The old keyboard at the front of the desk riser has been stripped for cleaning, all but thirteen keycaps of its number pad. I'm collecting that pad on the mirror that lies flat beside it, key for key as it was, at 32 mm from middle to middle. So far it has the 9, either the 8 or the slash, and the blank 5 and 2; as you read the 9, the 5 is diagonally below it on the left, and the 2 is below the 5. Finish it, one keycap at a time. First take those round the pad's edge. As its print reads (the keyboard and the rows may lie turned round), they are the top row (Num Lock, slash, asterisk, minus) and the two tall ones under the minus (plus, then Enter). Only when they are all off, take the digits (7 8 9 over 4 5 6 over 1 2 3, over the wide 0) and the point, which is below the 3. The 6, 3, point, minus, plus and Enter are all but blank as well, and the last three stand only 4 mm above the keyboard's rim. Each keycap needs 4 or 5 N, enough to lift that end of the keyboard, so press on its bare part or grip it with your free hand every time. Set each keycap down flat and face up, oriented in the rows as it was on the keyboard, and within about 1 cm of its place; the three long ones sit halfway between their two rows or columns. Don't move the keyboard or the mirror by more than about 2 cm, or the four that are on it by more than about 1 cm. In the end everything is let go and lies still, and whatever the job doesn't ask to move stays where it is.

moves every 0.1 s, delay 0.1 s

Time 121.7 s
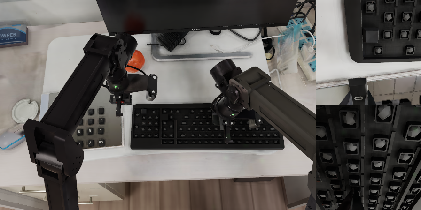C566 R523716331475597500498500400000 L455708346500600493501493400016

R497508498 L473500506
R497508498 L476501506503500500490
R497508498 L472504506503501500490
R496508498 L464505508503499501490
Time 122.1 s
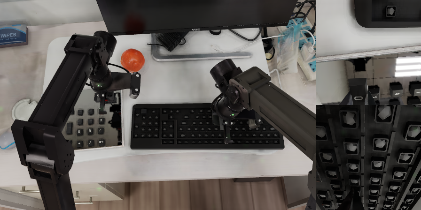C566 R523716331475597500498500400000 L443709348500600494503494400016

R497508498 L470509507503499501490
R497508498 L478513506503500501490
R496508498 L488513505
R496508498 L495511504
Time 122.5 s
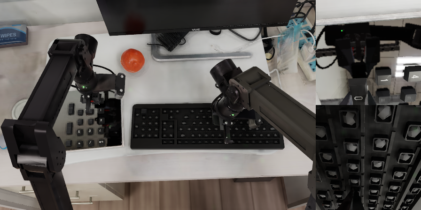C566 R523716331475597500498500400000 L435714350500600496505496400016

R497508498 L498508502
R497508498 L498506501
R497508498 L498504501
R497508498 L498504501
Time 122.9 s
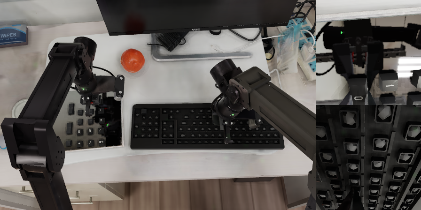C566 R523716331475597500498500400000 L434716350500600497505497400016

R497508498 L498504501501500501514
R497508498 L498504501501500501507
R497508498 L498503501
R497508498 L498502502
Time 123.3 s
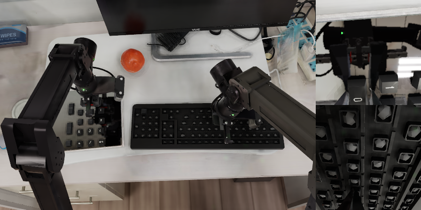C566 R523716331475597500498500400000 L434717350500600497505497400023

R496508498 L498502501
R497508498 L498502501
R497508498 L498502501
R497508498 L499493501
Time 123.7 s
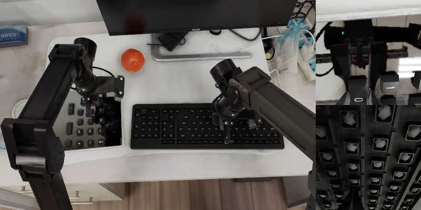C566 R523716331475597500498500400000 L434717350500600498505498400023

R496508498 L499484501
R497508498 L513479497499501500500
R497508498 L527479491497502499500
R497508498 L531482489497502499500
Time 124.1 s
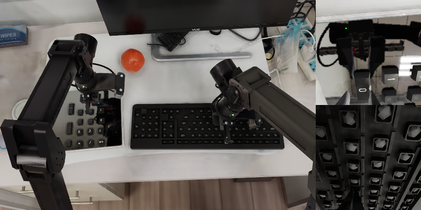C566 R523716331475597500498500400000 L438711350499600498503498400023

R497508498 L532486489497501499500
R497508498 L534489489
R497508498 L537491488497500499500
R497508498 L538493488
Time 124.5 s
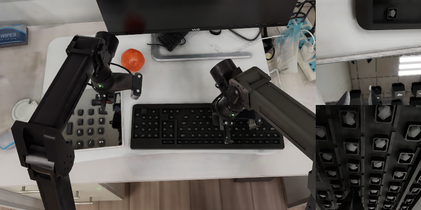C566 R523716331475597500498500400000 L451708347499600496500496400023

R497508498 L536494488497500499500
R496508498 L533495489
R496508498 L523495492
R497508498 L519497493498499499500
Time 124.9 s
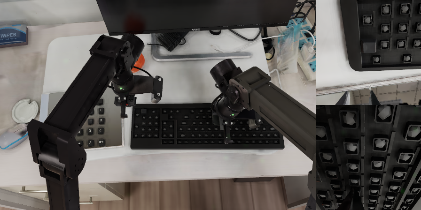C566 R523716331475597500498500400000 L464707344498600495498494400023

R497508498 L518499493
R497508498 L517500493498500499500
R497508498 L514499494
R497508498 L511498495498500499500
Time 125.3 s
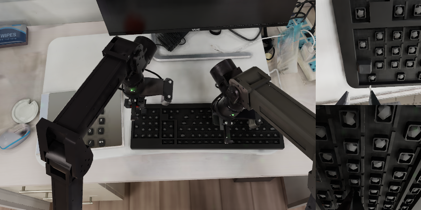C566 R523716331475597500498500400000 L469708343498600494498494400023

R497508498 L509497495
R497508498 L506500495
R497508498 L504502496
R496508498 L502505497
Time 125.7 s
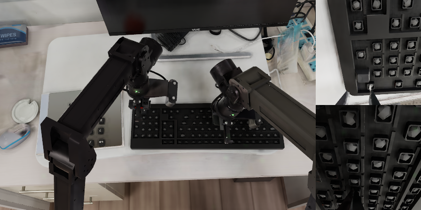C566 R523716331475597500498500400000 L471709342498600493497493400023

R497508498 L502504498
R497508498 L502501498
R496508498 L502498498
R496508498 L502497497
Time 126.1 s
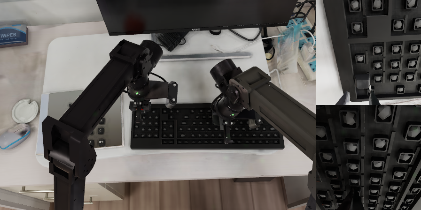C566 R523716331475597500498500400000 L471711342498600493497493400023

R497508498 L502497497
R497508498 L502496497
R497508498 L502496498
R496508498 L501497498
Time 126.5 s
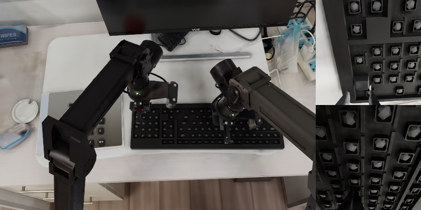C566 R523716331475597500498500400000 L471711342498600492498492400023

R496508498 L500498499
R497508498
R497507498
R497508498
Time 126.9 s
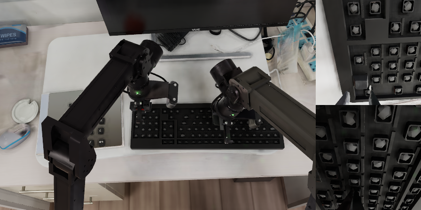C566 R523716331475597500498500400000 L471710341499600492498492400023

R496508498
R497508498
R497508498
R497508498 L500505500
R497508498 L500510500
R497508498 L501512501
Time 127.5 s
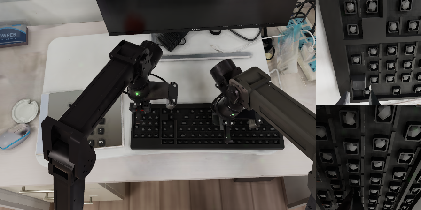C566 R523716331475597500498500400000 L471712341498600491498491400023

R497508498 L501511502
R497508498 L501508502
R497508498 L501506502
R497508498 L501504502
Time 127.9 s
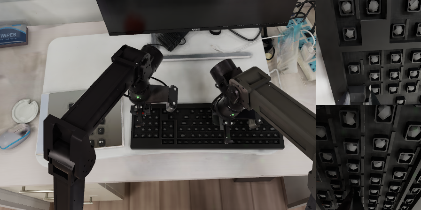C566 R523716331475597500498500400000 L471716341498600491498491400023

R497508498 L501503502
R497508498 L501503501500500500477
R496508498 L501503501500500500477
R497508498 L501502500500500500484
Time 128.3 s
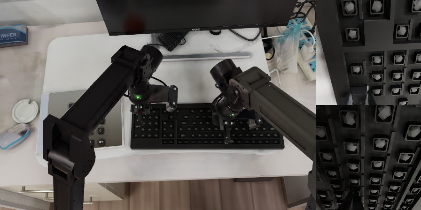C566 R523716331475597500498500400000 L471716341499600492498492400017

R497508498 L501502500499500500484
R496508498 L501502500499500500484
R497508498 L501499500
R497508498 L501495500
R497508498 L501491500
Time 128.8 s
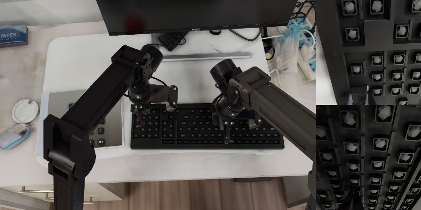C566 R523716331475597500498500400000 L471715341498600492498492400017

R497508498 L501487501
R497508498 L501480502
R497508498 L500478501
R497508498 L500486500
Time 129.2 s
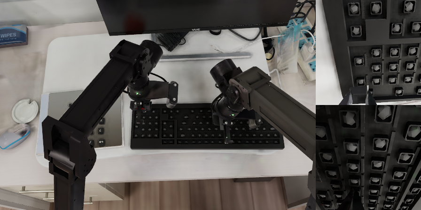C566 R523716331475597500498500400000 L472709342500600493498493400017

R497508498 L499497499
R497508498
R497508498
R497508498
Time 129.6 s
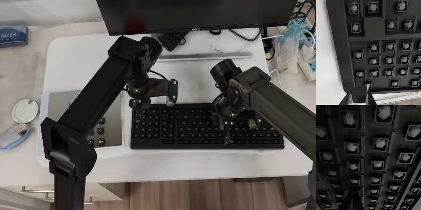C566 R523716331475597500498500400000 L472708342499600491498491400017

R497508498
R496508498
R497508498
R497508498
R497508498
R497508498
R497508498
R497508498
R497503498 L485498502501499500490
R496499498 L470495505
R497497498 L468493506503499500490
R500490497499499501514 L469495506503500500490
R503483496499499501507 L468497506503500500490
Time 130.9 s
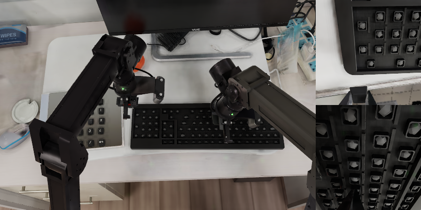C566 R522715331476597499498499400003 L461707343499600492500492400017

R505478495 L463498507
R504483496 L473498506
R510485493499499501540 L474499505
R517484491499499501540 L470500505502501499490
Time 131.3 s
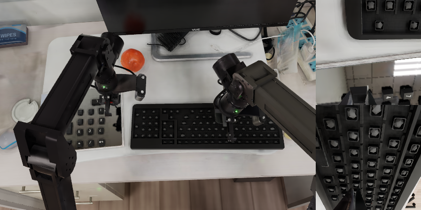C566 R526707330476597500498499400028 L447707346499600493502493400017

R521481490499499502540 L462500506
R514487491499499502523 L474499505
R511491491498499502520 L476501505502501500490
R511492492498498501512 L472503505
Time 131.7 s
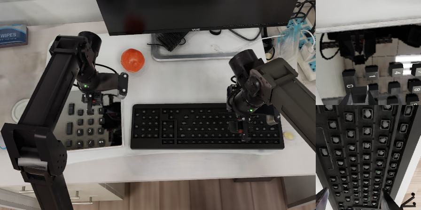C566 R532703328476597500498500400064 L437708347499600494502494400017

R513491492499498501506 L463505506503499500490
R508494493 L475503505
R507495494 L481507505
R509495494 L480512505503501499490
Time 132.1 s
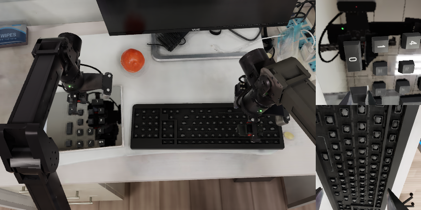C566 R536700326476597500498500400069 L426710349499600496504496400017

R505495494 L484515503
R501498495 L494514503
R498500496 L502510502
R498500497 L502508502
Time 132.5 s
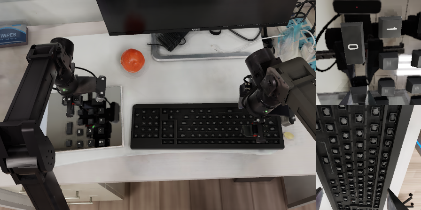C566 R539699326476597500498499400069 L422716350500600497505497400017

R497499497 L502505501
R497499497 L502504501
R498500498 L501503501500500500514
L501503501500500500507
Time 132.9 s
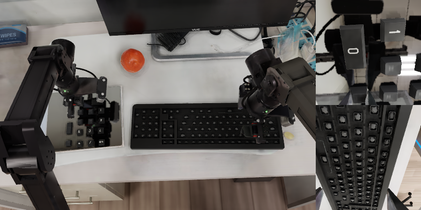C566 R538699325475597499498499400069 L422717350500600497505498400019

L501503500
L501502501
L501502500
L501502500
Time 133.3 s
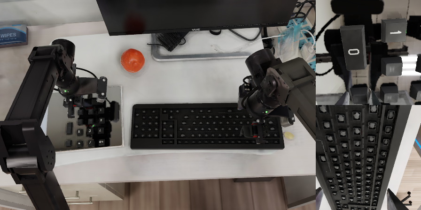C566 R538699325475597499499499400069 L422716350499600498504498400024

L501502500
L501494500
L501486500
L501473494500500499511
L501464488500500499511
L501465486500500500506
L502467482500500500533
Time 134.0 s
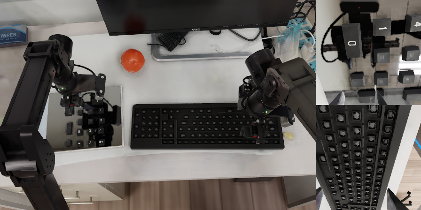C566 R538699325475597499499499400069 L422707348500600498504498400034

L501468478499500500533
L501468478500500500519
L501477484
L501481487
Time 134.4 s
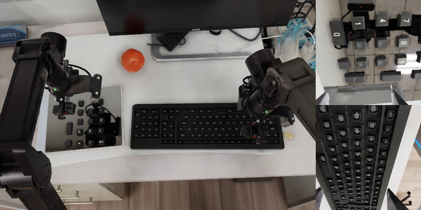C566 R538699325475597499499499400069 L423698341500600498504498400067

L500482487
L500481488
L500483490
L500486491
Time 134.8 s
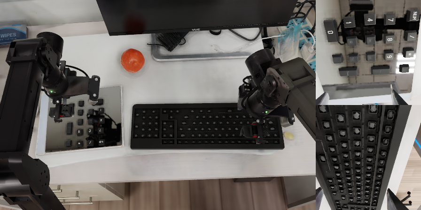C566 R538699325475597499499499400069 L423693338500600497504497400067

L500487492
L500488492
L500488492
L500488493
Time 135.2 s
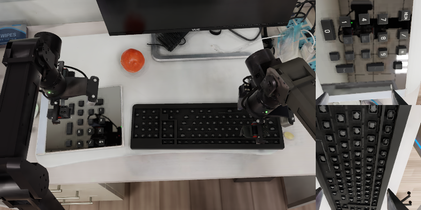C566 R538699325475597499499499400069 L423690336500600497504497400067

L500489494
L500492495
L499494496
L499494497
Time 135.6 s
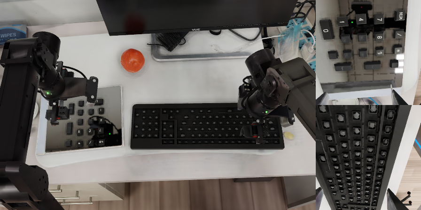C566 R538699325475597499499499400069 L424689335500600498504498400067

L499495497
L499495497
L499495498
L500496498
L500498499
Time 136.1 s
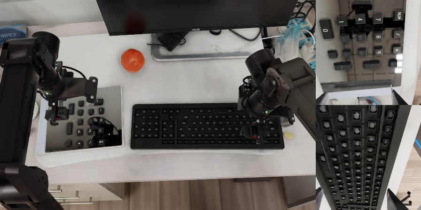C566 R538699325475597499499499400069 L424688334500600498504498400067

hold
hold
hold
hold
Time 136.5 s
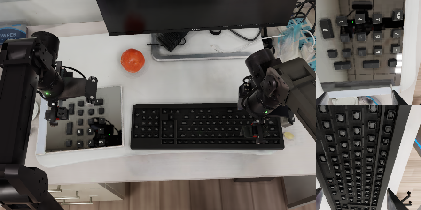C566 R538699325475597499499499400069 L424688334500600498504498400067

hold
hold
hold
hold
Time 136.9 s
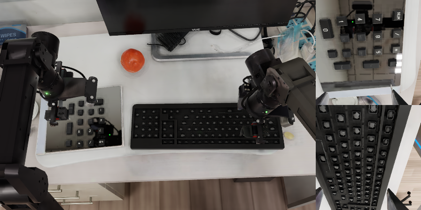C566 R538699325475597499499499400069 L424688334500600498504498400067

hold
hold
hold
hold
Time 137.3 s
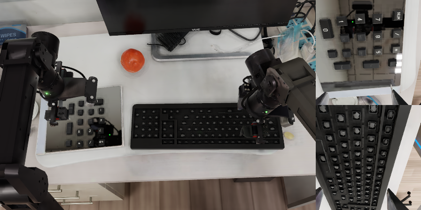C566 R538699325475597499499499400069 L424688334500600498504498400067

done
